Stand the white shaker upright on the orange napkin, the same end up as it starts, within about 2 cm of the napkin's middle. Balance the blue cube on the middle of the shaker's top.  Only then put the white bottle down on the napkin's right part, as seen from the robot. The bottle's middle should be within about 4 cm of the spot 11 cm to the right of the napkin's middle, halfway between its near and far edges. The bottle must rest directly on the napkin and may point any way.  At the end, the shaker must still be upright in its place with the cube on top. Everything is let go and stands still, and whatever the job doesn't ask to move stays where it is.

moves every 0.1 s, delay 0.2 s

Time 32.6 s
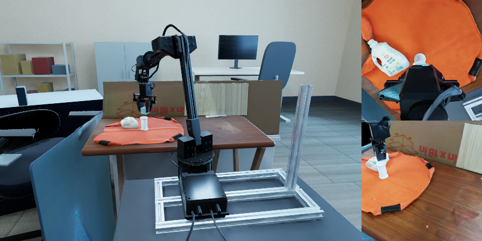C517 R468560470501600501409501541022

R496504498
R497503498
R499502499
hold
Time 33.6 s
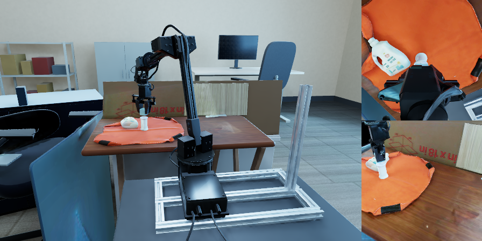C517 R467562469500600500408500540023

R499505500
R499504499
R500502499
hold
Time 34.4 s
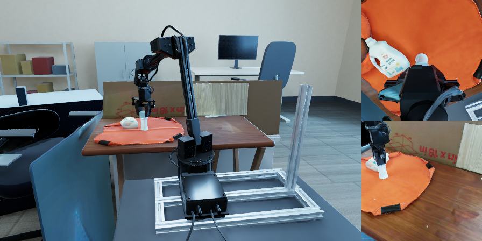C517 R467564469500600500408500540040

hold
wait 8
R501486501501501501500
R502473503
R501467508501496500500
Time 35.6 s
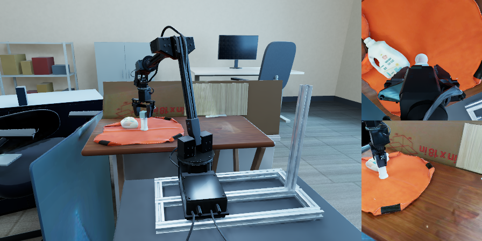C517 R467565469501600499408501540042

R497465512502491499500
R487476517501487500495
R478484522501484500495
R485496515499490499500
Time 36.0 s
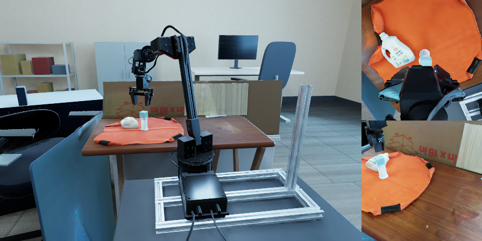C517 R463551472499600501404499528041

R485502517500490499495
R481501524500486500495
R486502517500491500500
R486510516500491499500
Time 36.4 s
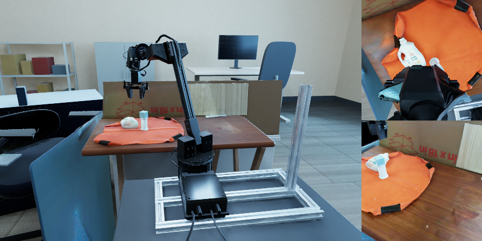C517 R456549481499600500401499511034

R483511521500486499500
R487510515500491499500
R492516511500493499500
R492516511501490500500
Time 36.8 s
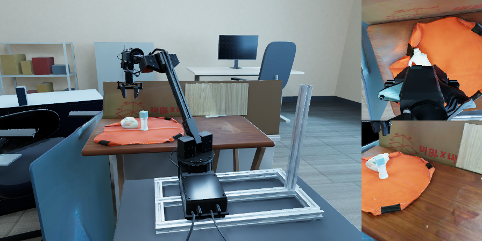C517 R451552487499600500400499498034

R492516511501491500500
R495513508500494500500
R498511504500496500500
R499510501500496499500
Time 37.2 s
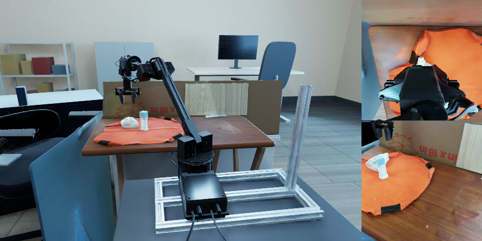C517 R448559492499600500401499485034

R500509501500496499500
R500510501500497500500
R500509501500497500500
R501508500
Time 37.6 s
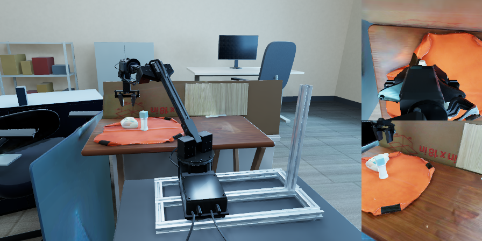C517 R447562492499600500402499480034

R501508500500498499500
R501506500
R500502501
R500502501
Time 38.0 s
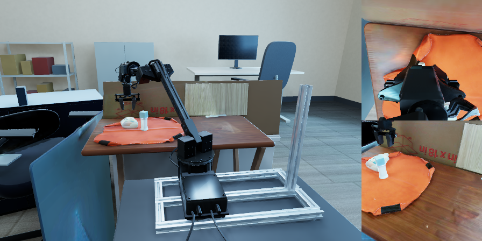C517 R447564492500600500402500478034

hold
hold
hold
hold
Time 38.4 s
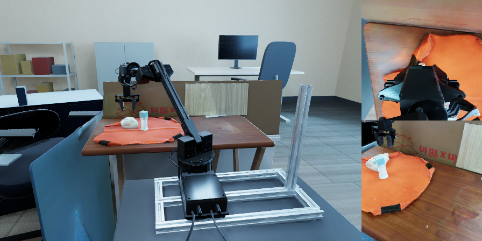C517 R447565492500600499402500478034

R500509500
R500518500
R500519498499499501500
R499518498
R500513499
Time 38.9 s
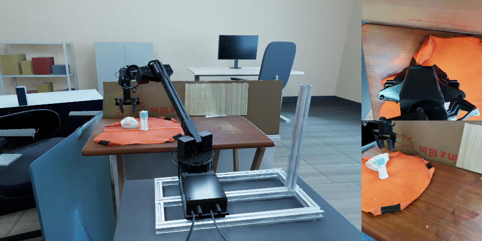C517 R447569492500600501403500477034

R500509499
R500505499
R500504499
R500503499
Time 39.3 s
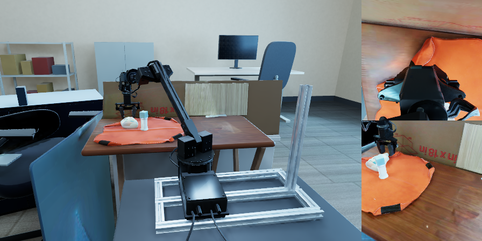C517 R447574492500600501403500477034

hold
hold
hold
R499501500499500501466
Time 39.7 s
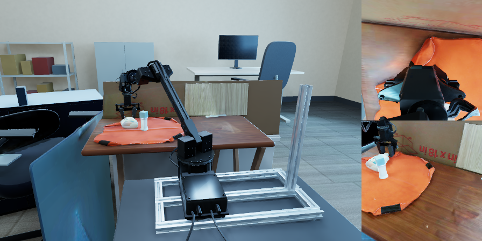C517 R447574492500600501403500477034

R499500499499500501466
R501500500499500500482
R500499500500501500490
R500501500500501500490
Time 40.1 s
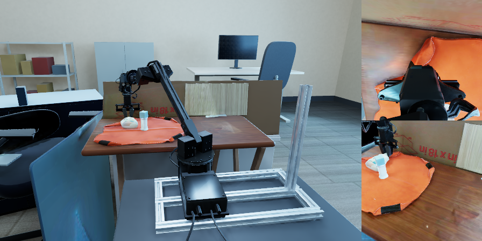C517 R447575492500600500403500476011

R500500500499500500490
R499487500
R498475500500500501490
R501470503501501502490
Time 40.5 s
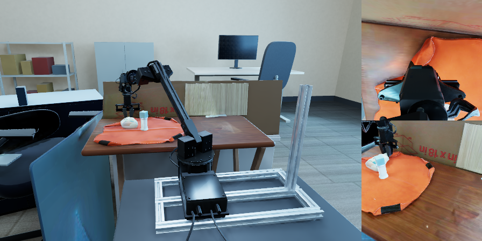C517 R448574492501600500403501476011

R505470505
R504479503
R502490502
R502496501
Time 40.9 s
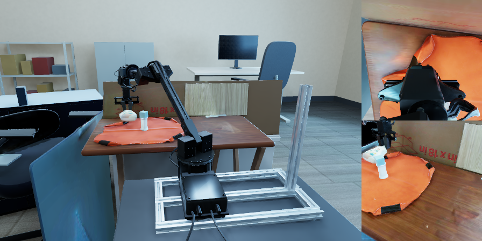C517 R447567492500600500403500476011

R502497500
R502496501
R502496501
R502497500
R500497500
hold
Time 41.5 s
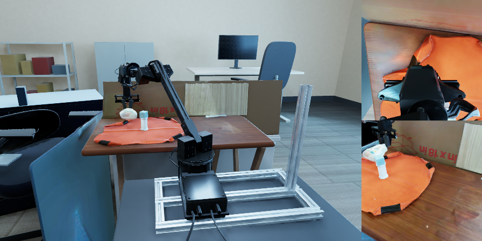C517 R447565492500600500403500476011

hold
hold
hold
R500491499
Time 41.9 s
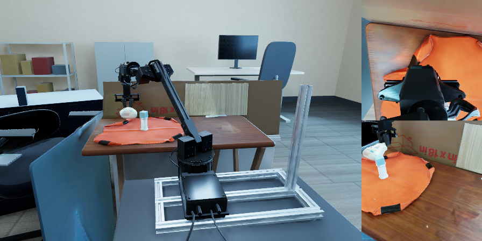C517 R447564492500600500403500476011

R500480499499499500490
R509465500501500500490
R520456501503501499490
R530465499
R534474498
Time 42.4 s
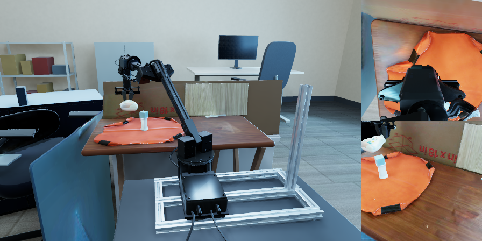C517 R449555491500600498403500475011

R532484496
R532492497
R534496496
R536498495
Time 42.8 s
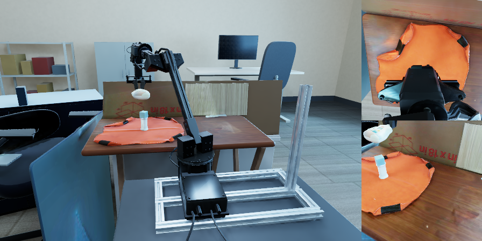C517 R463545489500600499403499475011

R536504495
R535509495
R533512495500501499490
R529518496
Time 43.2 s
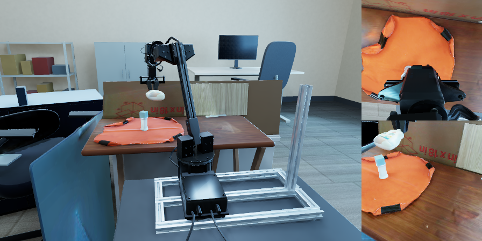C517 R477547487500600499403500475011

R525524497
R523527496
R515530497
R507531498
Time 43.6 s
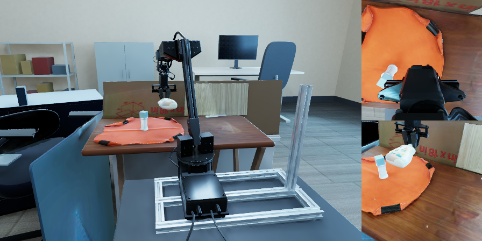C517 R486555486500600499403500475011

R503528497499500500490
R503524497
R502516499
R500513499
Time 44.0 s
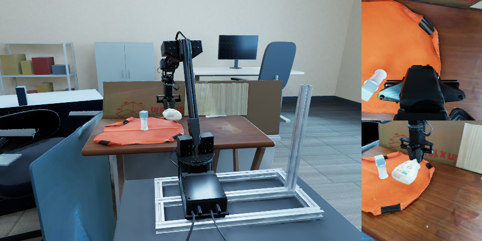C517 R490566485500600501403501476011

R498513500
R498515499499499500490
R498513498
R498511498
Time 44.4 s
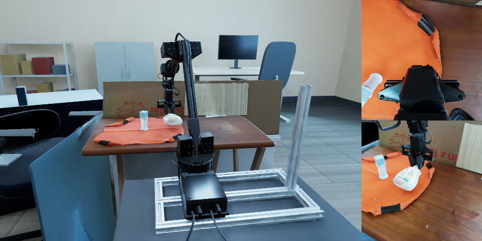C517 R490570485500600500403500476011

R498510499
R498509499
R498509499
R499508500
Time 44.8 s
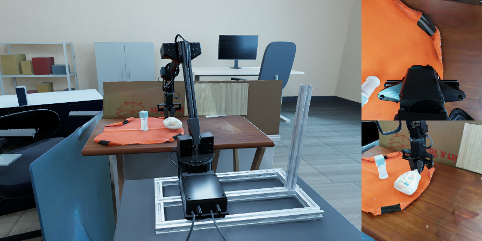C517 R490573485500600500403500476011

R499506499
R499504499
R499503499
R499503500
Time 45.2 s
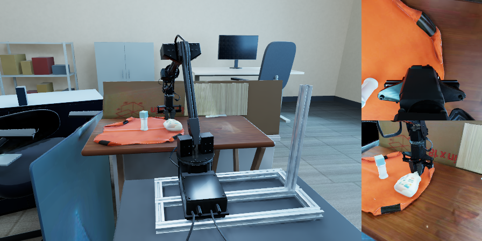C517 R490574485500600499403500476011

R499503500
R499503500
R500502499
hold
hold
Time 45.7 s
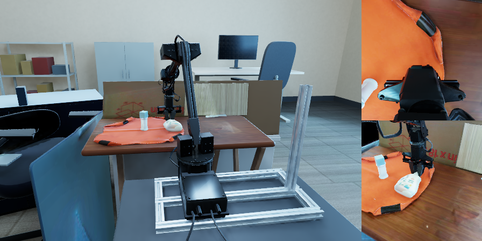C517 R490575485500600499403500476011

hold
R500501500500499500520
R500500500500499500520
R500500500500499500514
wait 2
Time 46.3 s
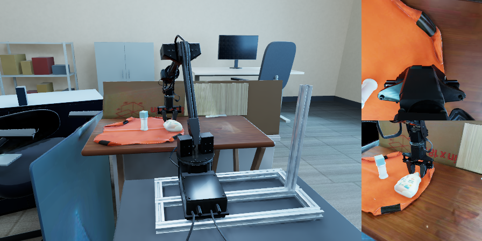C517 R490575485500600500403500476030

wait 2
R501485502501501500500
R503470503501502501500
R504457502501501500516
R504446504503500499516
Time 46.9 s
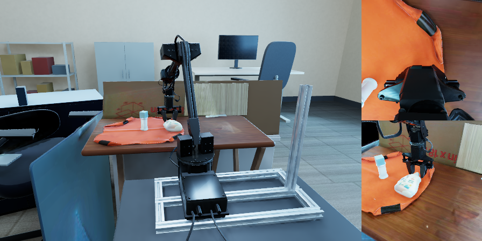C517 R490574485501600498403500475030

R503453503502500499519
R502462502501501499512
R502478501501501499506
R503490501
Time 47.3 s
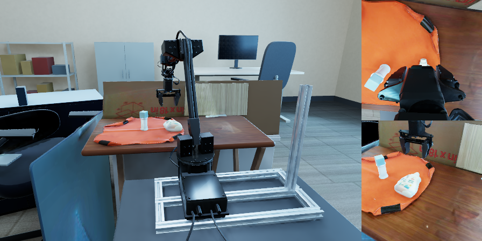C517 R489555485499600498403499475055

R503497500
R503497500
R503497500
R503497500
R502497500
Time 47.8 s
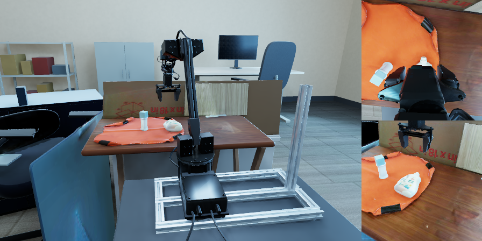C517 R489553485499600499403499475055

R501498500
hold
hold
hold
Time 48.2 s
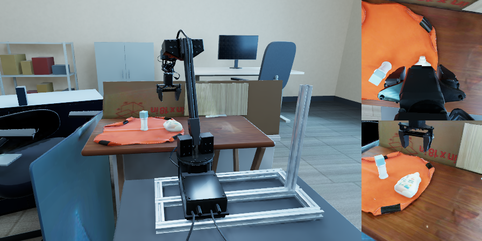C517 R490553485500600500403500475055

hold
hold
hold
hold
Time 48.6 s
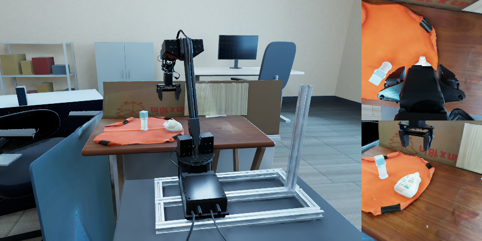C517 R490553485500600500403500475055

hold
hold
hold
hold
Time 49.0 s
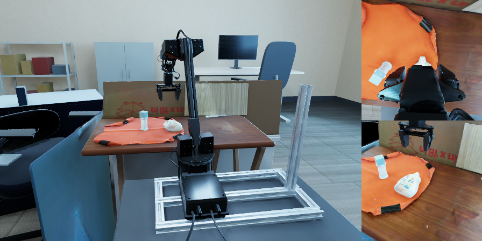C517 R490553485500600500403500475055

hold
hold
hold
hold
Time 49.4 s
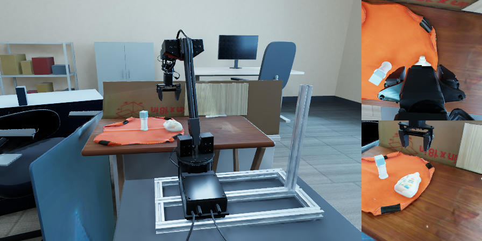C517 R490553485500600500403500475055

done
